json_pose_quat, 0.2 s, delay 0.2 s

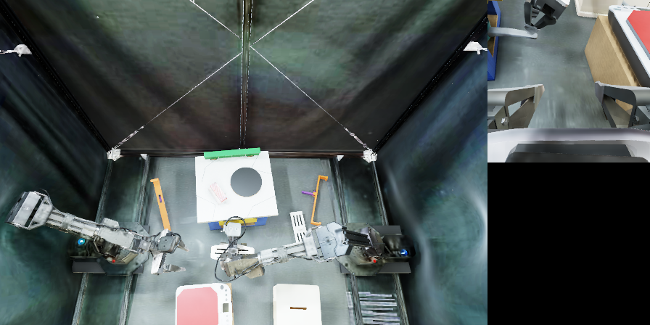R 2 32 72, 49 -4 -87, 6 100 -1, 39. L -55 210 113, -17 -79 -59, -98 10 16, 61. Camera -223 18 1238, 45 -2 -90, 0 -100 2
{"right": {"position": [0.002, 0.032, 0.072], "rotation": [0.256, 0.028, 0.966, -0.015], "gripper": 0.039}, "left": {"position": [-0.055, 0.210, 0.113], "rotation": [0.379, 0.624, -0.637, 0.247], "gripper": 0.061}}

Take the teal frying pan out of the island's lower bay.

{"right": {"position": [0.013, 0.035, 0.073], "rotation": [0.257, 0.034, 0.966, -0.005], "gripper": 0.038}}
